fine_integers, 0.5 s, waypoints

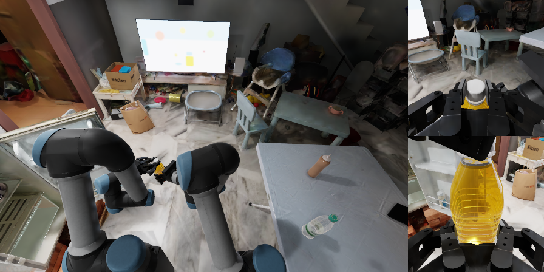R 447 262 753, 45 77 -46, 86 -50 0, 50. L 444 269 863, 73 -60 -34, -64 -77 -1, 27. Camera -115 -9 1678, 69 2 -72, 5 -100 3
44721,26166,75295,-20116,-11562,-12159,5004,44422,26862,86287,21622,-7807,15190,2738

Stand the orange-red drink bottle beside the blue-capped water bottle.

44705,26197,75308,-20090,-11623,-12151,8480,44622,26873,86287,21555,-7801,15113,33
